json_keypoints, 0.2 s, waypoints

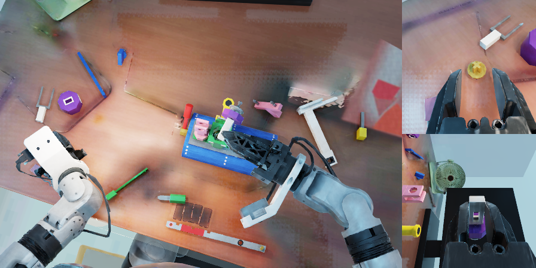R 275 8 194, 26 96 1, 0 -1 100, 16. L 215 342 22, 50 71 -50, 82 -58 0, 34. Camera 97 3 961, 22 6 -97, 26 -96 0
{"right": {"points": [243.6, -108.1, 192.3, 275.4, 7.8, 175.6, 275.3, 7.4, 212.1]}, "left": {"points": [155.8, 256.8, 82.1, 237.4, 326.0, 21.4, 193.4, 357.1, 21.7]}}

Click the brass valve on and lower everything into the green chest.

{"right": {"points": [243.7, -108.2, 192.2, 275.5, 7.7, 184.0, 275.4, 7.4, 204.0]}, "left": {"points": [160.2, 261.5, 80.2, 240.9, 331.7, 19.7, 197.7, 361.8, 19.8]}}
